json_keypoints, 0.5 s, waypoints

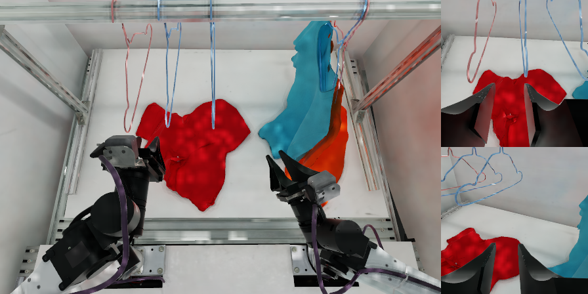R 234 -102 346, 90 39 21, 40 -92 -1, 28. L 256 186 392, 100 -2 -8, -1 -100 7, 36. Camera 58 37 900, 35 -2 -94, -1 -100 1
{"right": {"points": [125.9, -148.6, 320.9, 224.1, -79.9, 345.8, 243.2, -123.8, 345.6]}, "left": {"points": [136.0, 187.6, 401.9, 255.3, 157.7, 394.1, 255.9, 213.6, 390.3]}}

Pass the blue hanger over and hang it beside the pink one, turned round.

{"done": true}
